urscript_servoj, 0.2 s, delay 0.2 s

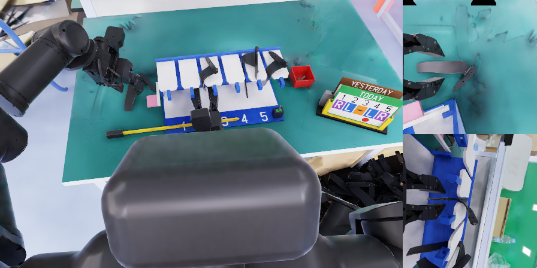R joints -14 -18 50 -93 -15 5 -46, 564 -44 87, 100 3 -8, 4 -99 16, 27. L joints -80 32 -78 -57 105 66 32, 616 205 44, 29 -3 -96, -23 -97 -4, 52. Camera 5 4 775, 50 -4 -87, -7 -100 0
servoj([-0.2516, -0.3125, 0.8676, -1.6249, -0.2608, 0.0882, -0.8004]) # right
rq_move(192) # right
servoj([-1.3929, 0.5577, -1.3602, -1.0034, 1.8343, 1.1482, 0.5560]) # left
rq_move(132) # left

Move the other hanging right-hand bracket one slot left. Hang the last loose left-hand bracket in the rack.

servoj([-0.3040, -0.3168, 0.8965, -1.5820, -0.3060, 0.0658, -0.8137]) # right
servoj([-1.3879, 0.5266, -1.3824, -0.9537, 1.7876, 1.1303, 0.5007]) # left
